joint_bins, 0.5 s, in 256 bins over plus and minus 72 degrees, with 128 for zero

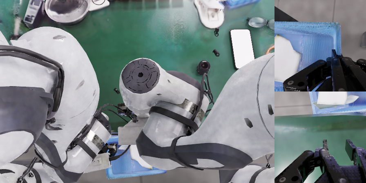R joints 51 -4 8 -159 -6 156 59, 211 4 84, 6 1 -100, -5 100 0, 38. L joints -46 20 -11 -165 -111 157 44, 82 124 -59, -32 -29 -90, -21 95 -23, 3. Camera 4 -6 863, 34 3 -94, 1 -100 -3

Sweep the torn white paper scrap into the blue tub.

123 110 120 119 130 120 115 152 122 129 120 135 128 133 115 0
